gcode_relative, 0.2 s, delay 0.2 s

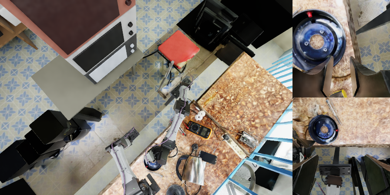R 273 -367 308, 46 0 -89, -1 -100 0, 87. L 205 -232 80, -13 -68 -72, -98 21 -1, 31. Camera 22 -125 1271, -13 13 -98, 68 73 0

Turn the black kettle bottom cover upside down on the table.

T2 G91 G1 X-0.2 Y0.7 Z-0.3 A0.2 B0.0 C-0.1 S29.8
